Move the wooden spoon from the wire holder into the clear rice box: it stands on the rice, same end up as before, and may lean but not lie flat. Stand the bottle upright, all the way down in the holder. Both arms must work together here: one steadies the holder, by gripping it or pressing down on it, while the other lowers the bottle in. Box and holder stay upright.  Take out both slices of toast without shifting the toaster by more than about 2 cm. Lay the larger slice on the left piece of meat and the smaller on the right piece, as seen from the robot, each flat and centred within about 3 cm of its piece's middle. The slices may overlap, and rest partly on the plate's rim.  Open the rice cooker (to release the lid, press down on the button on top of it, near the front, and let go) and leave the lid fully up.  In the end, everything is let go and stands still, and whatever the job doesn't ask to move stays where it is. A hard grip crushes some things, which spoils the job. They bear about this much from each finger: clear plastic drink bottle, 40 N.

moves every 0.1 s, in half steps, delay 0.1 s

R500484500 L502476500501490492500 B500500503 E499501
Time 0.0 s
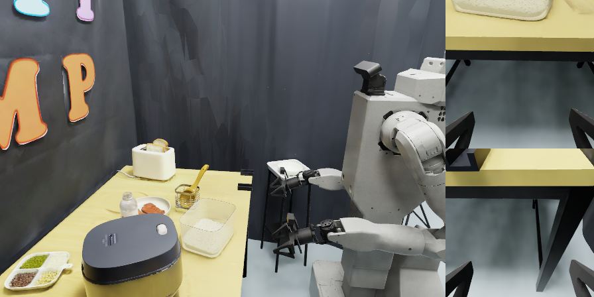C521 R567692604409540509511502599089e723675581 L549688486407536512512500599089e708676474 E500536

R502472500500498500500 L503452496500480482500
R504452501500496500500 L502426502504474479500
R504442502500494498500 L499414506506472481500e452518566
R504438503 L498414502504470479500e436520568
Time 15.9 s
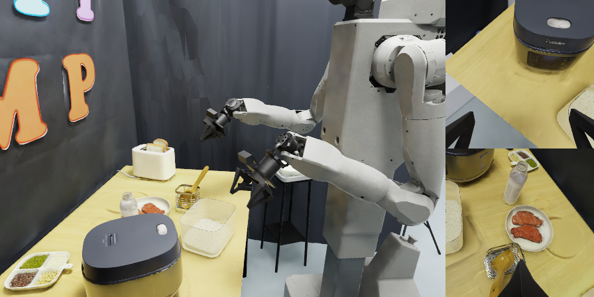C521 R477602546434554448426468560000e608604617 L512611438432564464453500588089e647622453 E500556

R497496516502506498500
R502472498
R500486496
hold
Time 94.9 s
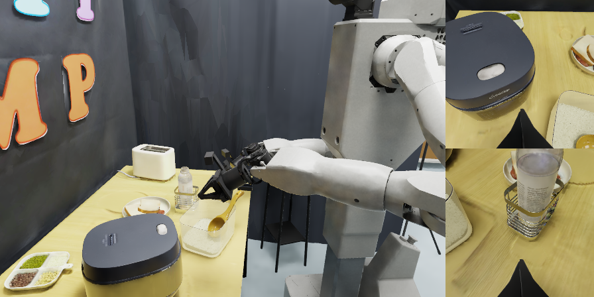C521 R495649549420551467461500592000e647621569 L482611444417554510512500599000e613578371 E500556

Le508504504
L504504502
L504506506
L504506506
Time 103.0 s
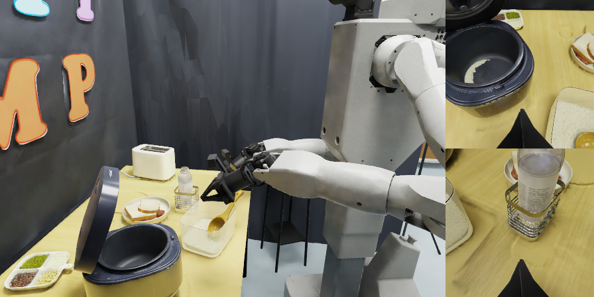C521 R495649549421551466461500592000e647621569 L484613444416554510512500599000e616581373 E500556

hold
hold
hold
hold
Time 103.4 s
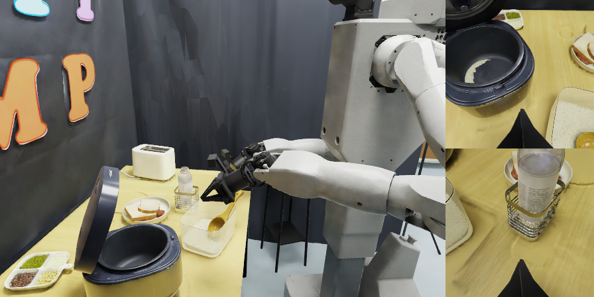C521 R495649549421551466461500592000e647621569 L484613444416554510512500599000e616581373 E500556

done
